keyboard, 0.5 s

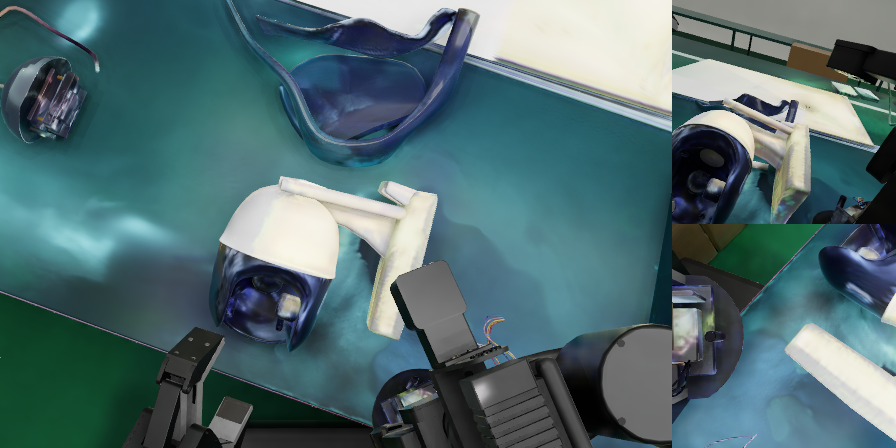R 81 818 -25, -19 98 -3, 91 19 37, 70. L -86 731 32, 38 39 84, 12 88 -46, 107. Camera 920, 0 98 19, 100 0 0

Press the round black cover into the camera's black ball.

R> a24 r35 w19 k13 e8 j7 x41 L> d11 r5 s3 i19 e5 j5
